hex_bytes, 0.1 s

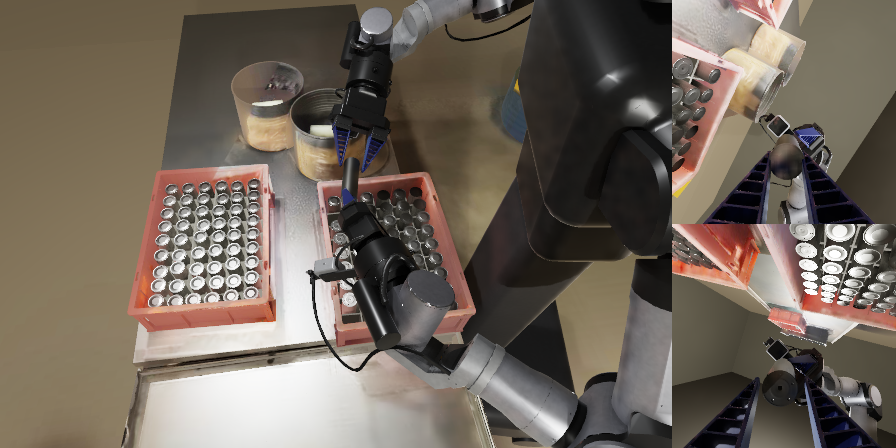R 33 599 555, -22 41 -88, 95 30 -10, 44. L 25 598 473, -33 25 91, -49 -87 6, 29. Camera 860, 0 82 57, 100 0 0

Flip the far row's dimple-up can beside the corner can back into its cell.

7F88038038047EE806FFF800800800800800800FFF
